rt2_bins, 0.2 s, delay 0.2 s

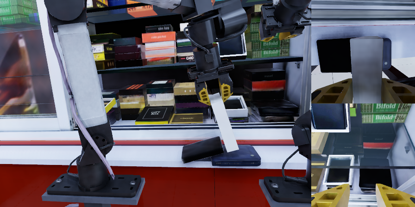R 234 -211 283, 86 -1 -50, 0 -100 0, 28. L 144 -48 140, 22 -18 -96, -3 -98 18, 27. Camera -409 8 257, 96 17 -21, 15 -99 -8

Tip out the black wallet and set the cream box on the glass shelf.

0 128 128 128 128 128 128 179 128 128 128 128 128 128 185
